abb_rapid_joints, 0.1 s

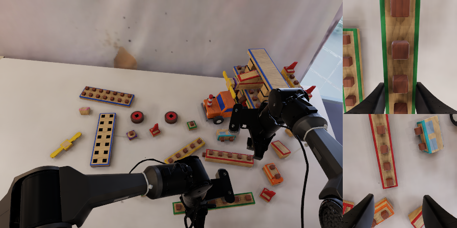R joints 13 104 -82 1 63 -71, 383 -226 153, 18 3 -98, 97 -17 17, 49. L joints -63 114 -85 -1 57 15, 193 -77 84, 5 -11 -99, -97 -23 -3, 31. Camera 2 -36 733, 60 8 -79, 13 -99 0
T_ROB_R: MoveAbsJ [12.6,103.7,-81.7,1.4,62.6,-71.3], vmax, fine, tool0;
T_ROB_R: g_MoveTo 48.6;
T_ROB_L: MoveAbsJ [-62.7,114.2,-85.1,-0.6,57.0,14.8], vmax, fine, tool0;
T_ROB_L: g_MoveTo 30.8;

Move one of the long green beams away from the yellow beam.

T_ROB_R: g_MoveTo 49.8;
T_ROB_L: MoveAbsJ [-66.6,115.0,-84.5,-0.4,57.2,13.0], vmax, fine, tool0;
T_ROB_L: g_MoveTo 0.0;
